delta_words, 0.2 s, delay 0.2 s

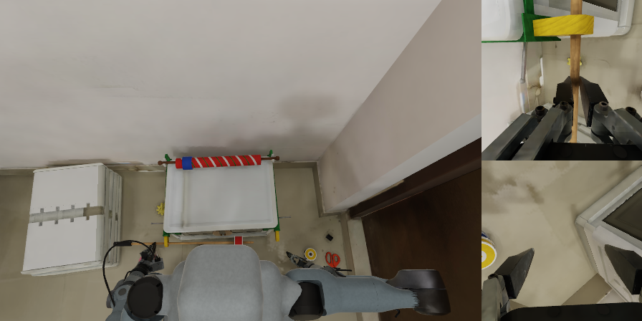R 279 1398 64, -37 81 45, -81 -52 27, 81. L -372 1294 105, 7 71 70, 1 70 -71, 10. Camera 1568, 1 93 37, 100 -2 0

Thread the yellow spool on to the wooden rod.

R right 35 down 23 near 8 tipaway 1 ccw 1 tipright 10 open 1 L tipaway 0 close 10
